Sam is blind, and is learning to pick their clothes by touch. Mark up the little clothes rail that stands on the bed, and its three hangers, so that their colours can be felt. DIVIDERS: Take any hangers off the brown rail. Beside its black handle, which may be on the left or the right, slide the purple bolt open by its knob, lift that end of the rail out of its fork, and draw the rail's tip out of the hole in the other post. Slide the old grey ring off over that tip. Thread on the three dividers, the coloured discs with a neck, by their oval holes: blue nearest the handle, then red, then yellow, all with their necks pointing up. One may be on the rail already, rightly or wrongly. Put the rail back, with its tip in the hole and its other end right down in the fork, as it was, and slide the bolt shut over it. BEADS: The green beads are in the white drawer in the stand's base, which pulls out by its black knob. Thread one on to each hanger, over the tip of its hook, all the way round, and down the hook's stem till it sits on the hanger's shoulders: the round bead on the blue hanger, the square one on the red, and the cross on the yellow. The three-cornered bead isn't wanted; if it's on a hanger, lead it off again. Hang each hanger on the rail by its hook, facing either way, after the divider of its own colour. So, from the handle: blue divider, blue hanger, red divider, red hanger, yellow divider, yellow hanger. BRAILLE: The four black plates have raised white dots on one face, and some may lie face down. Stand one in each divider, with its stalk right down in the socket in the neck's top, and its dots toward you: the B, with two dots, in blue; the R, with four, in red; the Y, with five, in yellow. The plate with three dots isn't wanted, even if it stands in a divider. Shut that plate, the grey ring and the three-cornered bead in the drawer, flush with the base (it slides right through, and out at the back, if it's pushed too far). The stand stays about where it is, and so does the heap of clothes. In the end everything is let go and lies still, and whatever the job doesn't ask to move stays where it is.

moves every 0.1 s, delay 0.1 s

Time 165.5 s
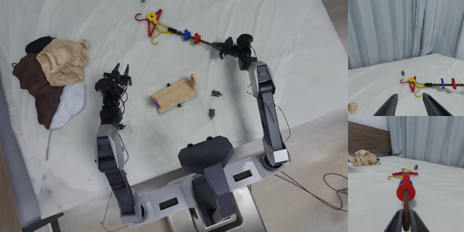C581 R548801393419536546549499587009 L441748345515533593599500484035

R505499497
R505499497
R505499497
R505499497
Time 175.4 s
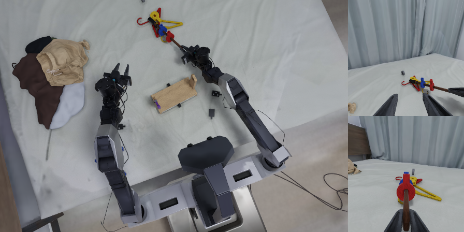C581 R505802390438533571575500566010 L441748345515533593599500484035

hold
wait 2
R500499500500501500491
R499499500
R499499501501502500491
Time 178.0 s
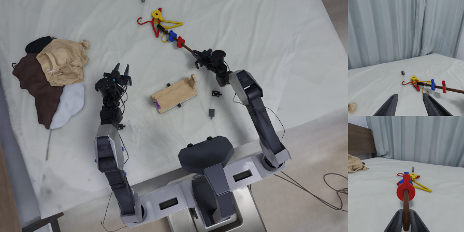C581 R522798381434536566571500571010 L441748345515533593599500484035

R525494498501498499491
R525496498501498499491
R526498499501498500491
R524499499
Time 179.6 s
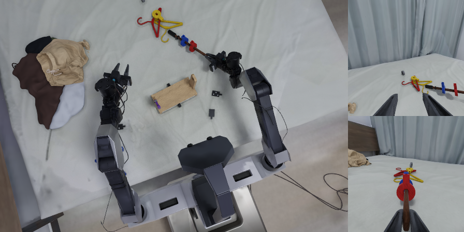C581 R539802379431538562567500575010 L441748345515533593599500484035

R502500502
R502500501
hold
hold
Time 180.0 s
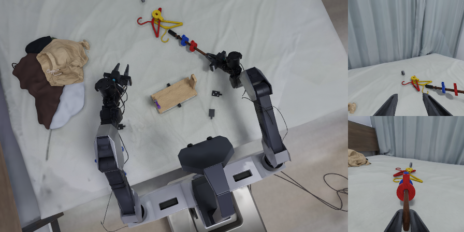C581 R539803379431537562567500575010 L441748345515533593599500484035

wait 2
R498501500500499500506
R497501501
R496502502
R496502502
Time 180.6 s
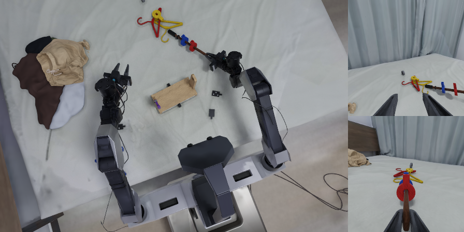C581 R539802380430537562566499575010 L441748345515533593599500484035

R496502503
R496503503
R495503502
R494503502
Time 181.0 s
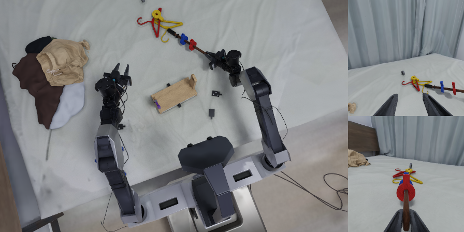C581 R538803382430537562566499575010 L441748345515533593599500484035

R493503501498500500500
R492503499
R491503498
R490503497
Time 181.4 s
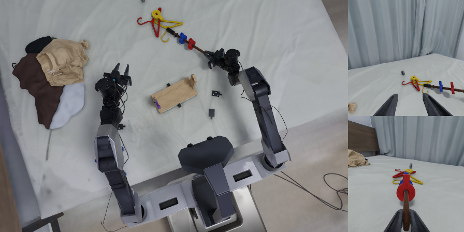C581 R537802383431537562566499575010 L441748345515533593599500484035

R489503497499501500500
R488503497
R486503497
R485502497
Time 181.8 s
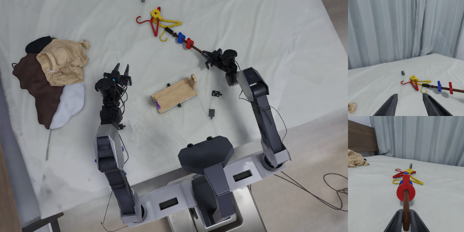C581 R534802383432537563567498574010 L441748345515533593599500484035

R484503497
R484503497498501500500
R483503498
R483503498
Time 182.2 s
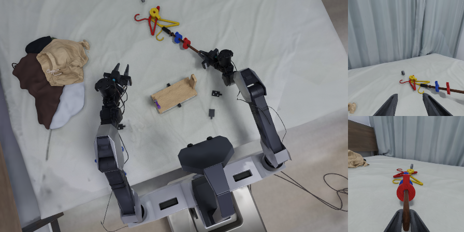C581 R529802383432537564568499573010 L441748345515533593599500484035

R484503498
R484503499
R484503499499501500500
R484503499
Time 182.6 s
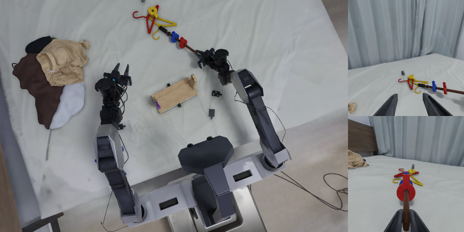C581 R524802384433537564569499573010 L441748345515533593599500484035

R484504500
R486504500
R490503499
R491503499498501500500
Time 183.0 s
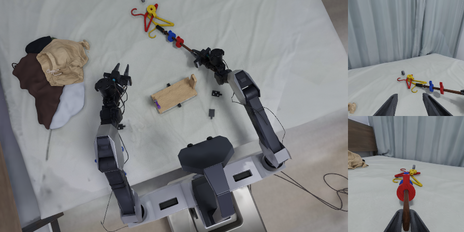C581 R519803385433537565569498572010 L441748345515533593599500484035

R491503500
R490503500
R492503499
R492503499
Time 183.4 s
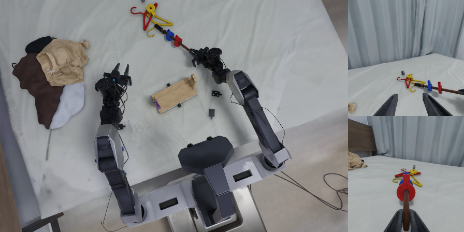C581 R517802386434537565570499572010 L441748345515533593599500484035

R491504500
R493504499
R496503498
R498504497
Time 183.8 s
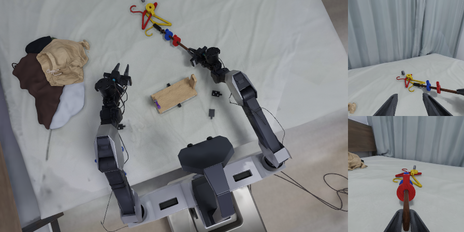C581 R515802387434537565570499572010 L441748345515533593599500484035

R497503497
R497503497
R498503497
R498503498
R499502498
R499501498
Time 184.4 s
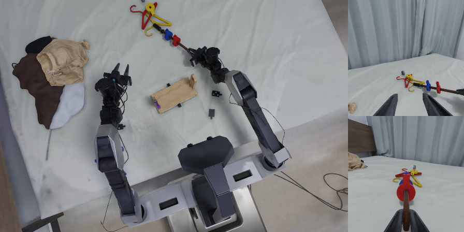C581 R515802387434537565570499572010 L441748345515533593599500484035

R499501499
hold
hold
hold
R500501499500500500490
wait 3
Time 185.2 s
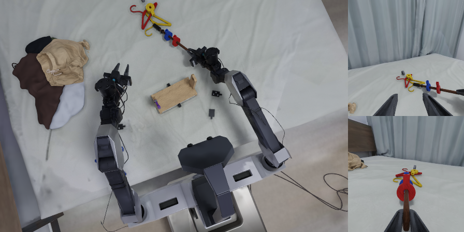C581 R515802386434537565570499572009 L441748345515533593599500484035

R506496500
R511493499501499501491
R519490503
R525488510501499500491
R528487516
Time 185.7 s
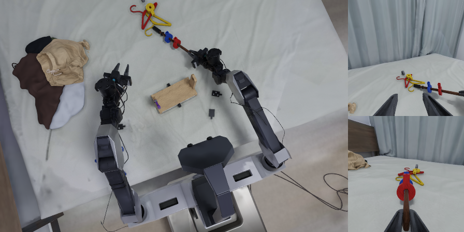C581 R517803384431538562567501574009 L441748345515533593599500484035

R529488517502500500491
R527489516503499500491
R527489517503499500491
R526491517502499500491
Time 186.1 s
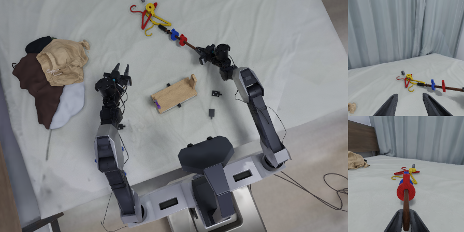C581 R526801388430538560566502575009 L441748345515533593599500484035

R527492518503499500491
R527494517503499500491
R527496517502499500491
R526497515
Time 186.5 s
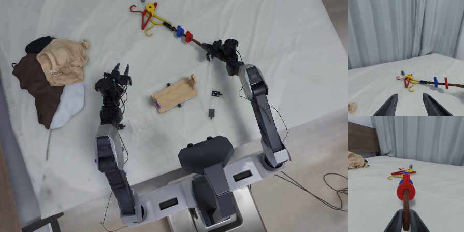C581 R535800393428538558563502577009 L441748345515533593599500484035

R523496514502500500491
R519496512
R515498510502499499491
R513499508
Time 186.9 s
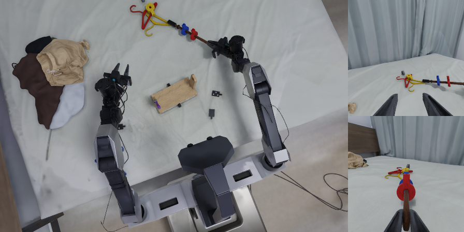C581 R542800396427538557562502578009 L441748345515533593599500484035

R511500507
R509503506
R506505504
R505504503
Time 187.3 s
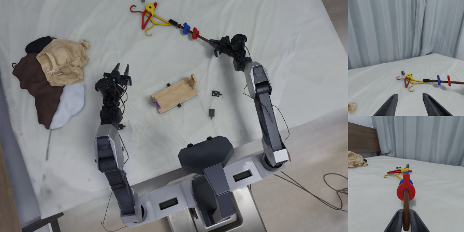C581 R544801398427537557561501579009 L441748345515533593599500484035

R505505503
R505506503
R505506502
R506504502
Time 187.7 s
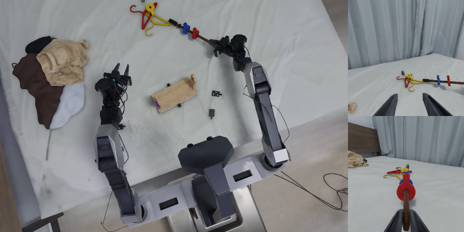C581 R543801398426536557561500579009 L441748345515533593599500484035

R506503502
R506503502
R506503502
R506503502
R504503501
R503502501
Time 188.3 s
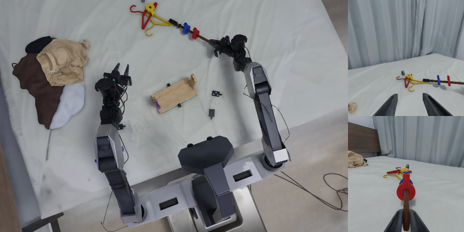C581 R544802399426537557561500579009 L441748345515533593599500484035

hold
R499497501
R499498500
R499498500
hold
R500498501
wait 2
R500499500501500501506
hold
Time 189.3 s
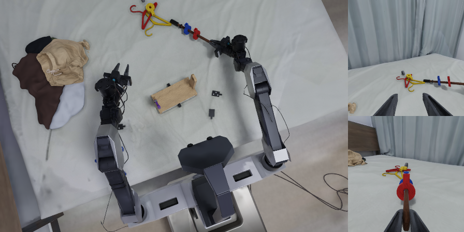C581 R545803399427537557562500579010 L441748345515533593599500484035

R498498498500499500500
R496498496
R494498493499499499500
R493498491500498499500
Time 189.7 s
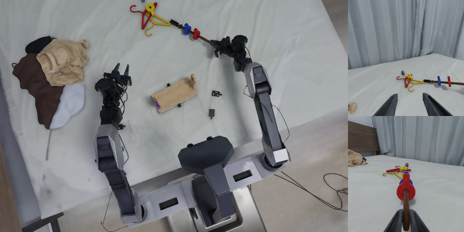C581 R545803398427537557562500579010 L441748345515533593599500484035

R492498489
R492499489500497500500
R491499489500497500500
R491499490500497501500
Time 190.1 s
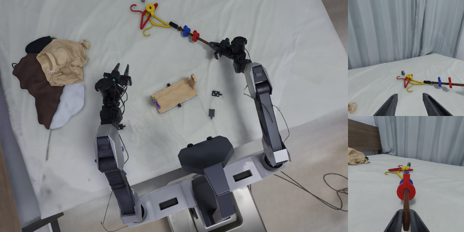C581 R544803395426538556560499580010 L441748345515533593599500484035

R493499493
R493499493500498500500
R492498493500498500500
R492498493
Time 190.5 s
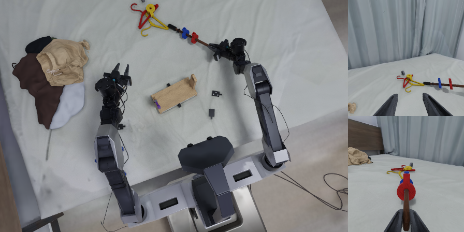C581 R543803393425538554558499581010 L441748345515533593599500484035

R492499493500497501500
R493499494
R494499495
R495499497
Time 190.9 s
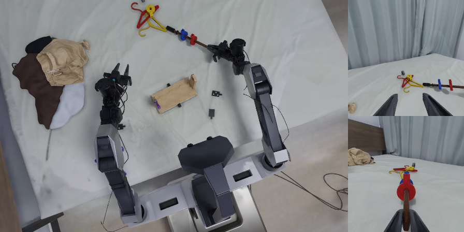C581 R541803391424538553557500582010 L441748345515533593599500484035

R495499498
R496499498
R496500498
R496500498
R497500498
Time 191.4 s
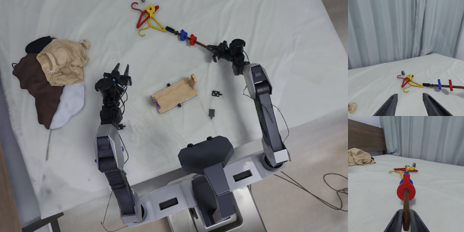C581 R541803391424538552556500583010 L441748345515533593599500484035

hold
hold
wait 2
R499499499
R498499499
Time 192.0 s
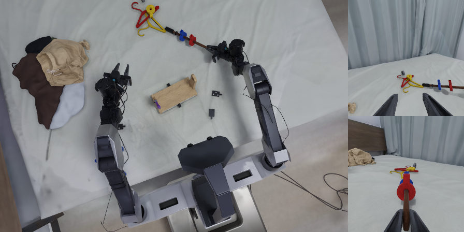C581 R540803390423538552556500583010 L441748345515533593599500484035

R496499497500501500500
R495500496
R494500494
R495500495
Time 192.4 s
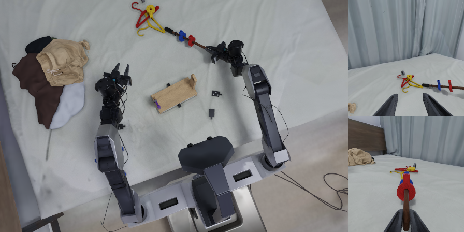C581 R539803389424538553557499582010 L441748345515533593599500484035

R495500495
R495500495
R496500495
R497500496
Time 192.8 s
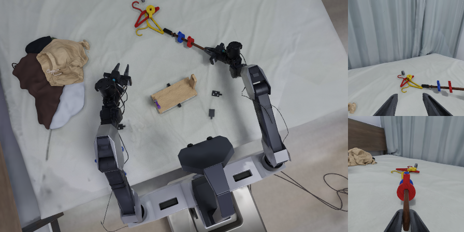C581 R537802387424538553557499582010 L441748345515533593599500484035

R498500498
hold
hold
hold
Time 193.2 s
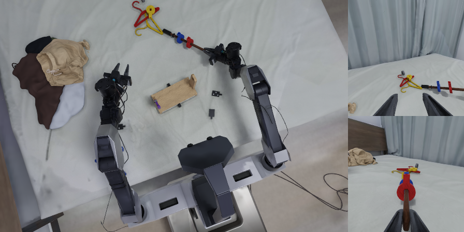C581 R536802387424538553557499582010 L441748345515533593599500484035

hold
R500501500499501500490
hold
hold
hold
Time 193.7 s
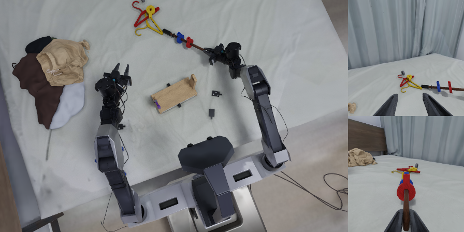C581 R536802387424538553557499582009 L441748345515533593599500484035

R497497498500501501491
R494493497500502501491
R486491495500503501491
R480490495501503501491
R475491494502502501491
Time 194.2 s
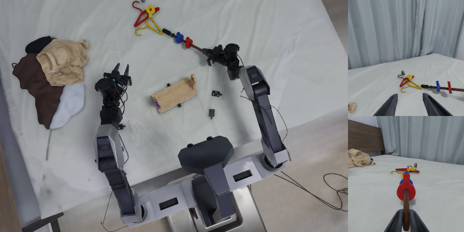C581 R533802385426539555560501580009 L441748345515533593599500484035

R474492494502502501491
R475493494502502501491
R475494495502502502491
R474495496502502502491
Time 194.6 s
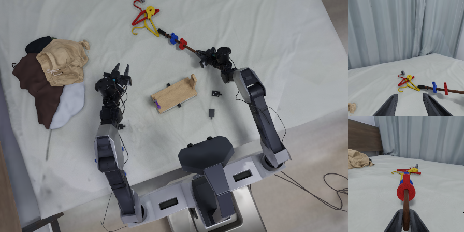C581 R524801383429538559564501577009 L441748345515533593599500484035

R474497495502503501491
R475500494
R475501494501502501491
R477501496501503501491
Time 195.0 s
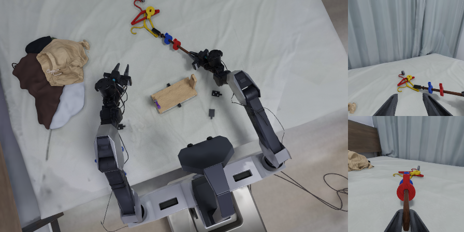C581 R515800381431537562567500575009 L441748345515533593599500484035

R479500496
R483500497500501501491
R488503498
R491504500
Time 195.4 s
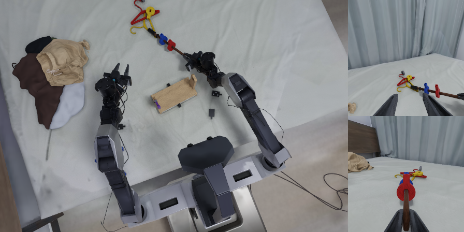C581 R508801379432537564568501573009 L441748345515533593599500484035

R493505500501501501491
R496506500
R497508500
R499506501
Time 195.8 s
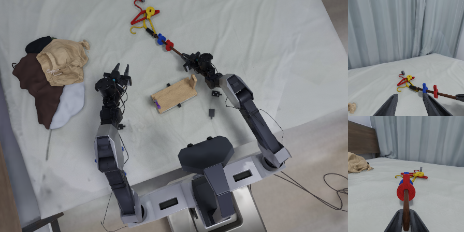C581 R506802379432535565569500572009 L441748345515533593599500484035

R499506501
R500507501
R500507500
R501506500
